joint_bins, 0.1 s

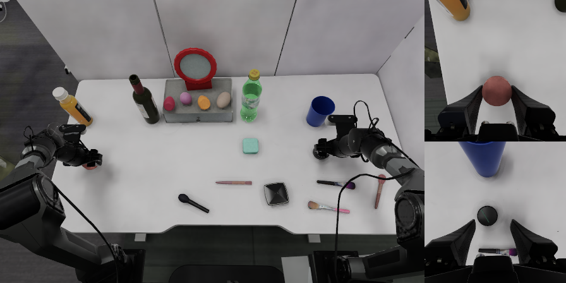R joints -3 100 -52 -2 32 -1, 351 -328 60, 31 -1 -95, -2 -100 0, 71. L joints 31 101 -59 -10 43 38, 307 457 59, 16 -2 -99, -4 -100 1, 56. Camera 0 9 854, 43 5 -90, 2 -100 -5

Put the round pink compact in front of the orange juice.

111 121 134 128 132 122 162 133 141 109 127 133 130 131
